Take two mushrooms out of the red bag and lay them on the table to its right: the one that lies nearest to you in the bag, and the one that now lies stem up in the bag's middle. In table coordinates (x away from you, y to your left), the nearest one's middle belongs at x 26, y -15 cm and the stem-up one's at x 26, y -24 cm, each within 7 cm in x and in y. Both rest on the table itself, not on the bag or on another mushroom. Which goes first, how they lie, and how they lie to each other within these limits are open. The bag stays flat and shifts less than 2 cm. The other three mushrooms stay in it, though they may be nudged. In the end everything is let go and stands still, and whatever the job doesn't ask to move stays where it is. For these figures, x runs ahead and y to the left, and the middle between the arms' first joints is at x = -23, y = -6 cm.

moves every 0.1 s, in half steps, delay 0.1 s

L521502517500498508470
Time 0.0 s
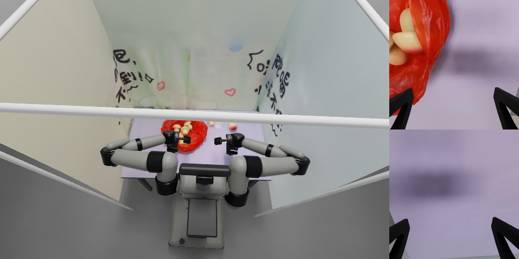C560 R557773370501600501507499600089e609687314 L466774374500600500496500400089e408688323

L544502536501498514470
L577502556501500520482
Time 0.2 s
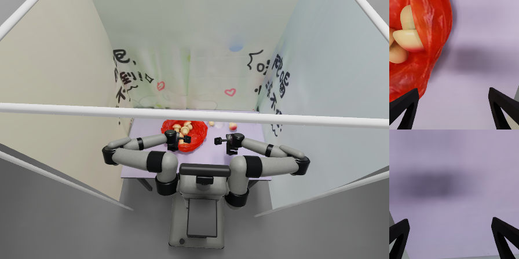C560 R557773370501600501507499600089e609687314 L467775376496600500498500400067e411690328

L591500566501498526500
L593502568501498526500
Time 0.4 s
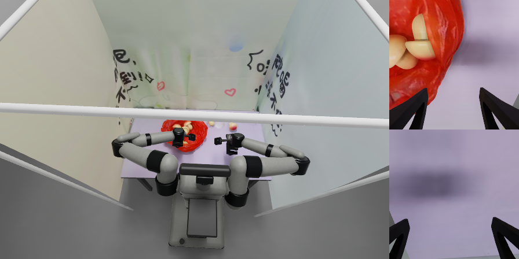C560 R557773370501600501507499600089e609687314 L473776382487599499500499400057e419693338

L593502564501502524500
L572512549501500522500
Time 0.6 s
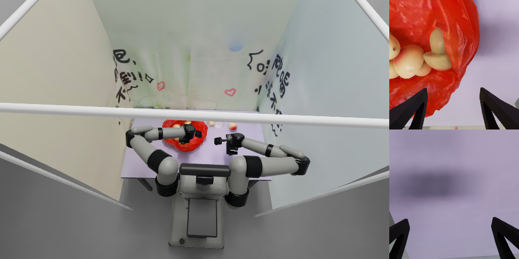C560 R557773370501600501507499600089e609687314 L481776388478597498502499400057e431694349

L556522537503500518500
L529530515501500512500
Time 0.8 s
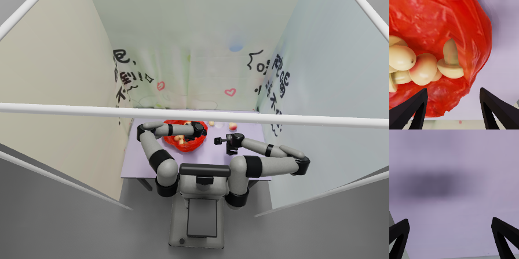C560 R557773370501600501507499600089e609687314 L487778393470595499502499400057e441694355

L506532498500500508500e531512511
L496520492
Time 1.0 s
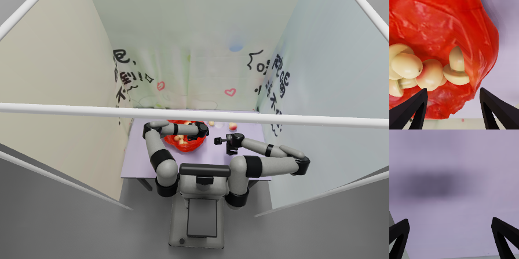C560 R557773370501600501507499600089e609687314 L489780395467594500502500400057e447696357

L496510496
hold
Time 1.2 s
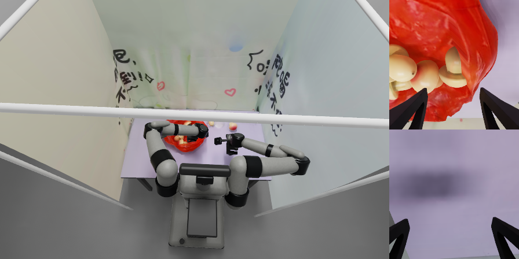C560 R557773370501600501507499600089e609687314 L488782394465594498502499400057e447696357

hold
hold
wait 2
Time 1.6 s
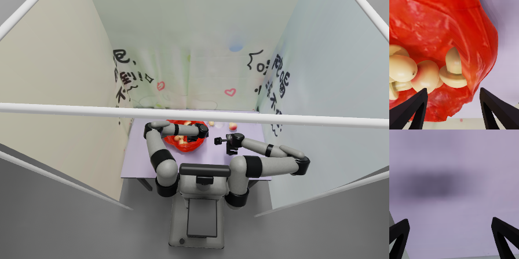C560 R557773370501600501507499600089e609687314 L488782394465594499502499400057e448696357

hold
hold
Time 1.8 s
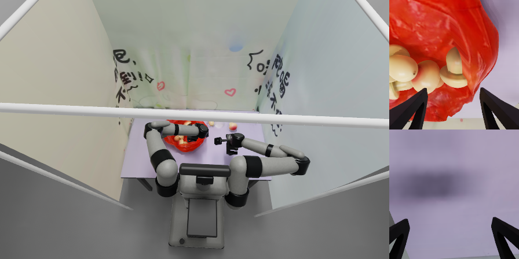C560 R557773370501600501507499600089e609687314 L488782394465594499502500400057e448696358

L496522506
L492542510
L488558505
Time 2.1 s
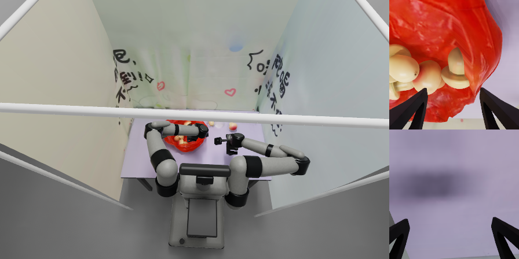C560 R557773370501600501507499600089e609687314 L488783395465594500502501400057e448697358

L492558502
L492554492
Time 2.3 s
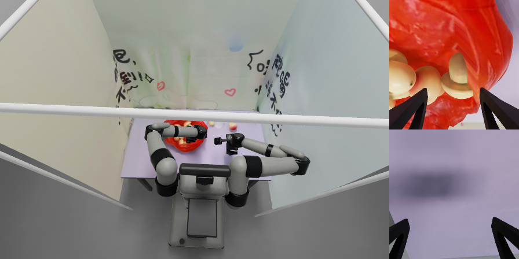C560 R557773370501600501507499600089e609687314 L486790395464593499503500400057e448702358

L491552480
L487550475
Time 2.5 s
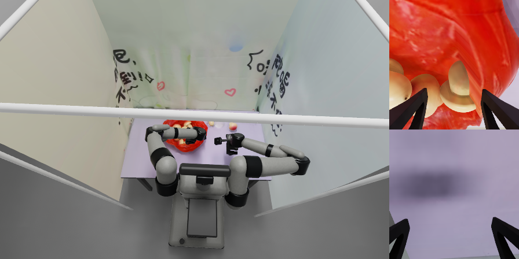C560 R557773370501600501507499600089e609687314 L485795395465594500502500400057e447706357

L481550477
L483542487
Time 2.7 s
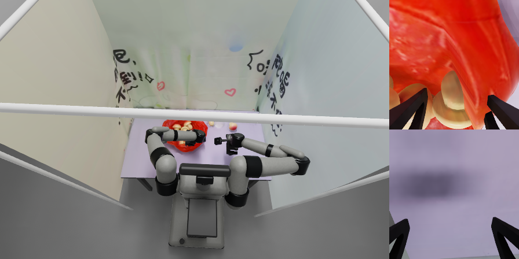C560 R557773370501600501507499600089e609687314 L485799393465594500502500400057e446708357

L488534493
L492518500
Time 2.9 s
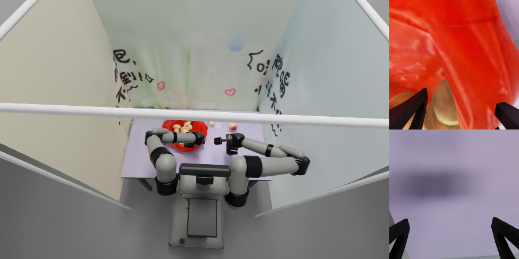C560 R557773370501600501507499600089e609687314 L483804391465594499502500400057e445712356

L496506502
L498500504
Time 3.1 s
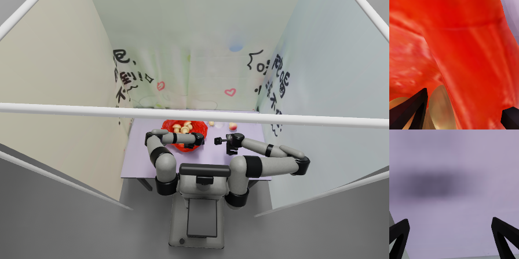C560 R557773370501600501507499600089e609687314 L482805391465594499502500400057e445713355

L496498504
hold
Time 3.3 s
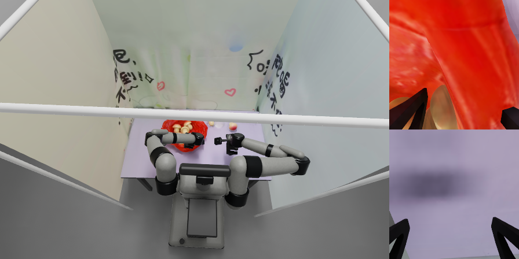C560 R557773370501600501507499600089e609687314 L482805391465594499502500400057e445713355

hold
hold
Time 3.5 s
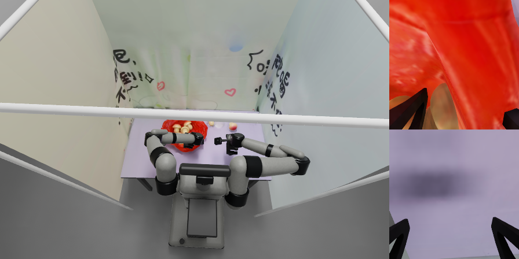C560 R557773370501600501507499600089e609687314 L482805391465594499503500400057e445713355

hold
L502500500500500500494
L502500500500500500494
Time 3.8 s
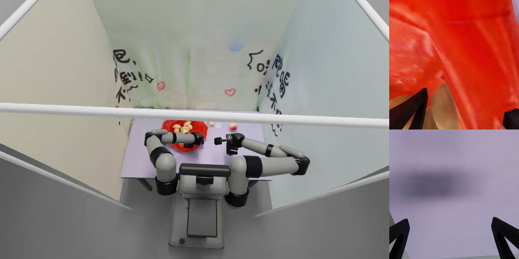C560 R557773370501600501507499600089e609687314 L482805391465594499502500400057e445713355

L502500500500500500488
L502500500500500500488
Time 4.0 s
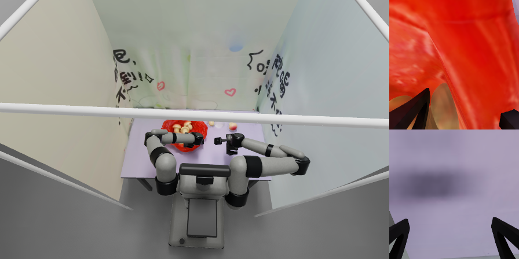C560 R557773370501600501507499600089e609687314 L482805391465594499502500400050e445713355

L502500500500500500488
L500500500500500500488
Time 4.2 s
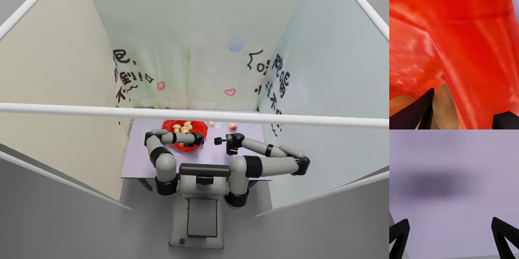C560 R557773370501600501507499600089e609687314 L482805391465594499502500400041e445713355

L500500500500500500488
L500500500500500500488
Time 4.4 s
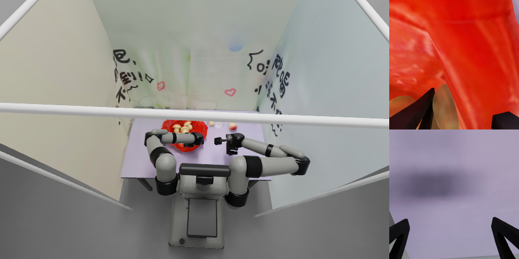C560 R557773370501600501507499600089e609687314 L482805391465594499502500400041e445713355

L500500500500500500504
hold
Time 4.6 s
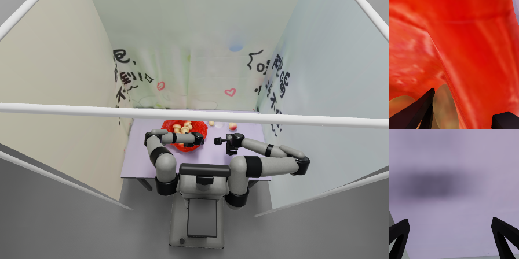C560 R557773370501600501507499600089e609687314 L482805391465594499502500400041e445713355

L506474504
L514446509
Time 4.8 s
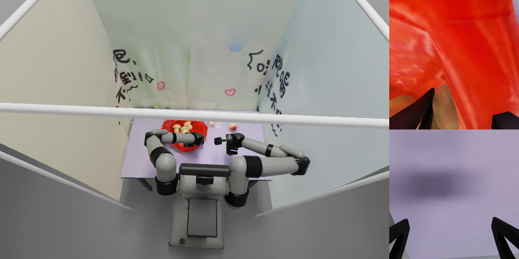C560 R557773370501600501507499600089e609687314 L482805391465594499502500400041e445712355

L525418515
L529408517
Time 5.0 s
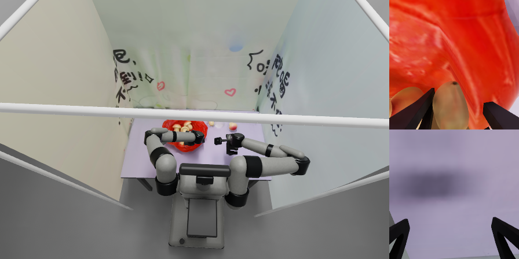C560 R557773370501600501507499600089e609687314 L483799393465594500502501400041e445709356

L541418516
L545430516
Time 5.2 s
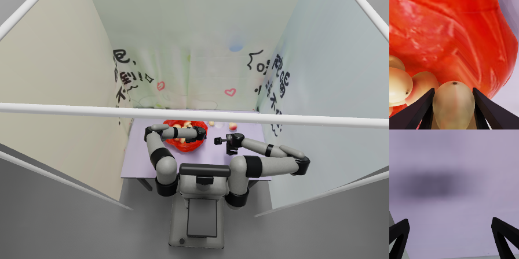C560 R557773370501600501507499600089e609687314 L485792395465594500502501400041e446704357

L530462507
L508488500
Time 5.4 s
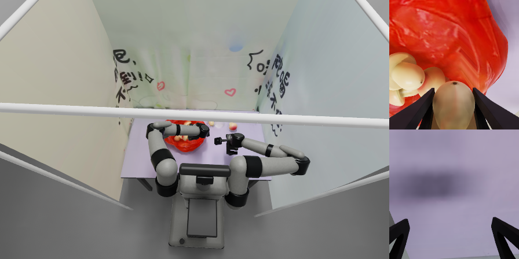C560 R557773370501600501507499600089e609687314 L490785397466594500501501400041e450699358

L496502496
L492504492
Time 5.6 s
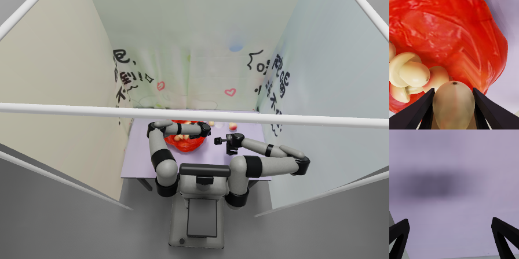C560 R557773370501600501507499600089e609687314 L492782398466594502500502400041e451697359

L494504492
L498504494
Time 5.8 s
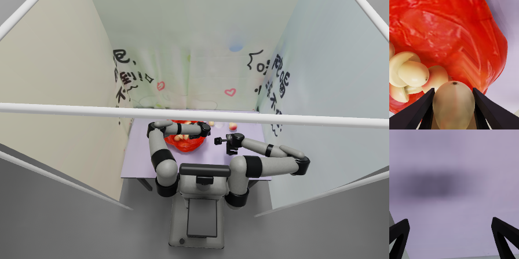C560 R557773370501600501507499600089e609687314 L492783398465594501501502400041e451697359

L498502496
hold
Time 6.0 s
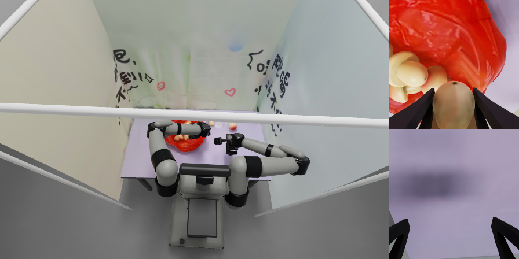C560 R557773370501600501507499600089e609687314 L492783397465594500502501400041e451697359

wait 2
L533500510500508496500
L563498521500518494500
L606498533502532490500
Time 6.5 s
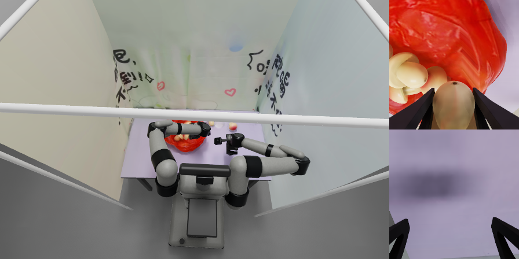C560 R557773370501600501507499600089e609687314 L492783398465594500502501400041e452697359

L632492540503540486500
L640492545505544484500
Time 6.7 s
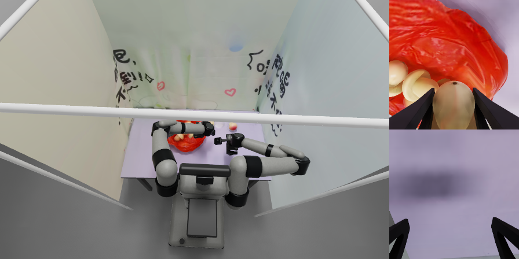C560 R557773370501600501507499600089e609687314 L504783401469595504489500401041e458698360

L636494541503544486500
L630514540503542486500
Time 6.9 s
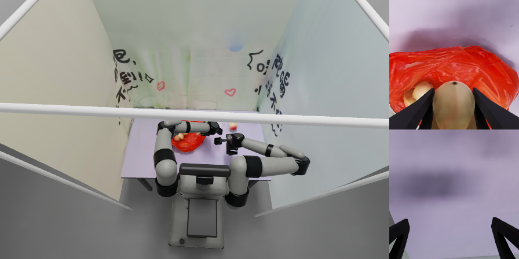C560 R557773370501600501507499600089e609687314 L514783405474596508478502402041e463699361

L630528538505542486500
L599558525503538488500
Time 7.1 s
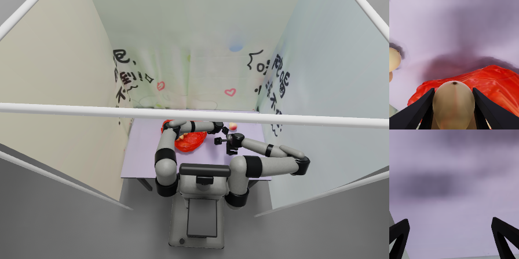C560 R557773370501600501507499600089e609687314 L526783409479597511465503407041e469701362

L573576516503534488500
L540576508502520492500
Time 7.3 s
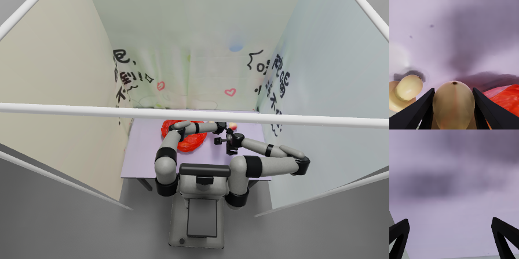C560 R557773370501600501507499600089e609687314 L538791412486598515450506414041e476707361

L522568505500506496500
L520544503
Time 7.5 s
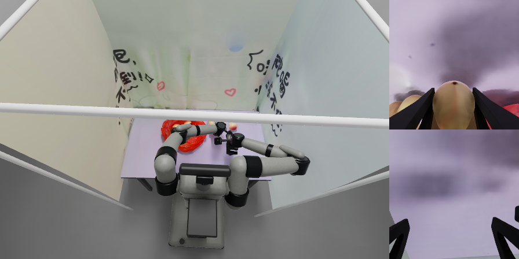C560 R557773370501600501507499600089e609687314 L539799413488598515447507416041e479712360

L524528501502504496500
L518510501504504496500
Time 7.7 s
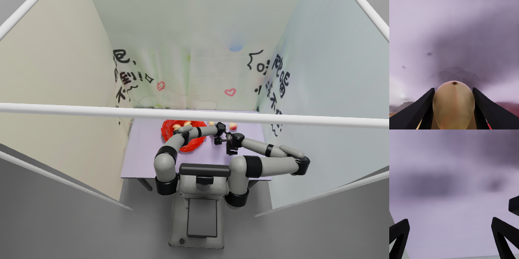C560 R557773370501600501507499600089e609687314 L540803413488598515447506416041e481714359

L512500503
L508498504
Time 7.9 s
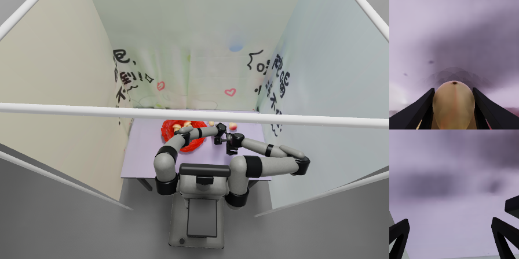C560 R557773370501600501507499600089e609687314 L541804413489598516446507416041e482715359

L506498504
L506498504
L506498504
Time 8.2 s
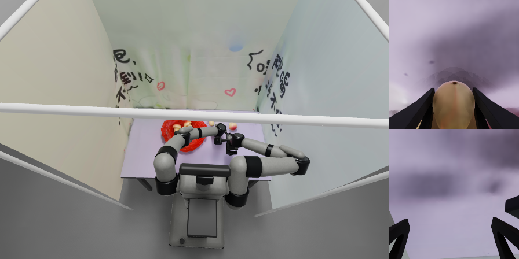C560 R557773370501600501507499600089e609687314 L541804413489598516446507416041e482715359

L504498502
L504498502
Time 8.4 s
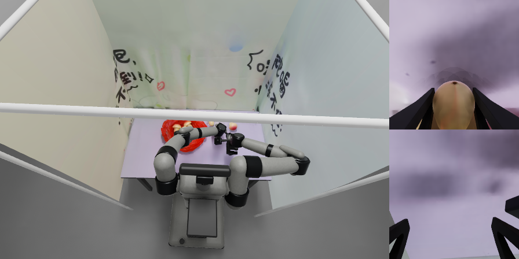C560 R557773370501600501507499600089e609687314 L541804414489598516446508416041e482715359

L504498500
hold
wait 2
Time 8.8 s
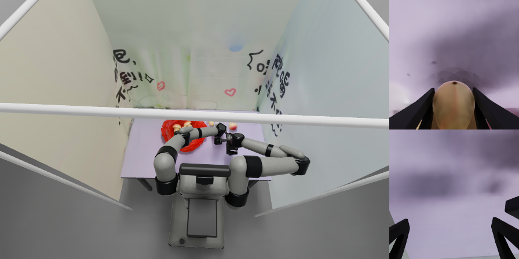C560 R557773370501600501507499600089e609687314 L541804414489598517446508416041e482715359

hold
hold
L500500500500500500522
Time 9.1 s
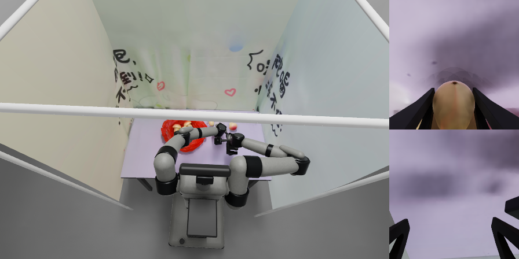C560 R557773370501600501507499600089e609687314 L542804414490598517446508416041e482715359

L500500500500500500522
L500500500500500500515
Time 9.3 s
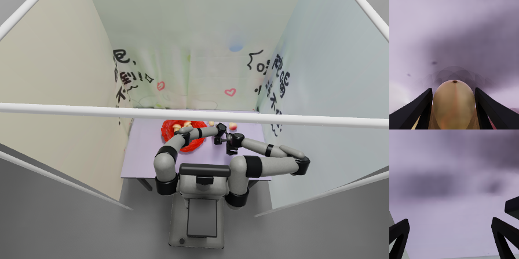C560 R557773370501600501507499600089e609687314 L542804414490598517446508417053e482715359

hold
hold
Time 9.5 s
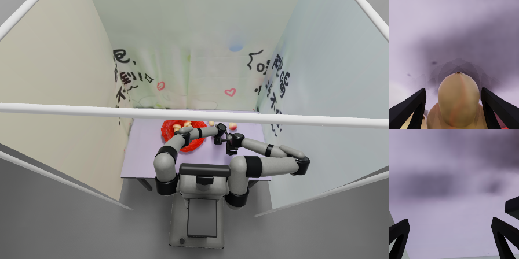C560 R557773370501600501507499600089e609687314 L542804414490598517446509417060e482715359

hold
hold
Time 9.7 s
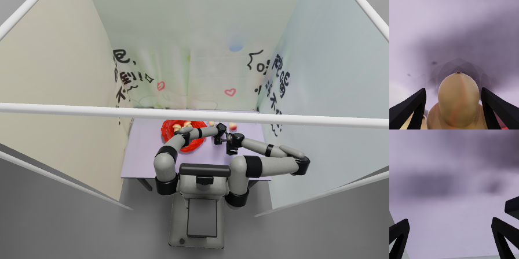C560 R557773370501600501507499600089e609687314 L542804414490598517446509417060e482715359

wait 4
L502466498
L502430496
L494404498494512506500
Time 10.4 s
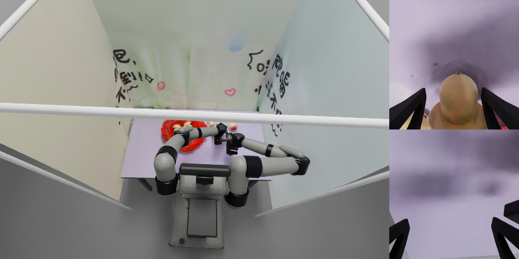C560 R557773370501600501507499600089e609687314 L543803413491598517445509417060e481715359

L476402501489522515500
L452416504481534519500
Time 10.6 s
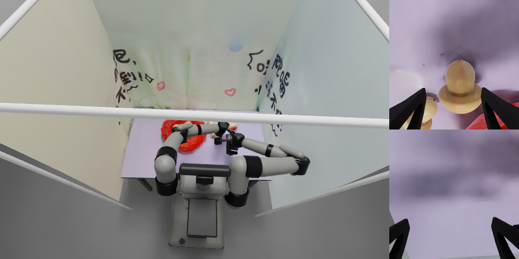C560 R557773370501600501507499600089e609687314 L544791412490598515439506421060e478707361

L436426507477544521500
L414452508475546523500
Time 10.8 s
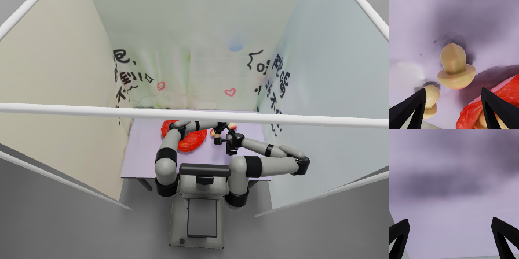C560 R557773370501600501507499600089e609687314 L541783411486598510428497430060e476701362

L402470511477544523500
R504502504 L500500500500500500500
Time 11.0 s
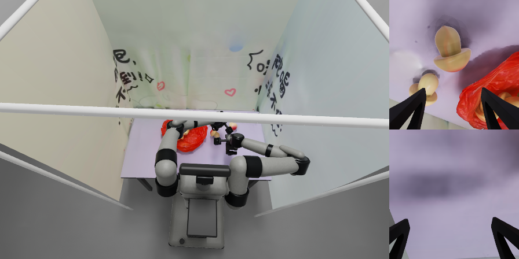C560 R555773369500600500505500600088e609687314 L538780413483598509423493437060e474698362

R510502508 L500500500500500500500
R523502513504506494500 L528500495504492496500
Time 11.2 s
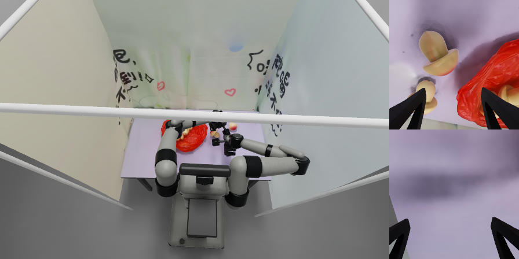C560 R553772368498600499504501600088e609687314 L535780412481598506418488445060e473698362

R510500506 L518500495
R502498502 L506502496
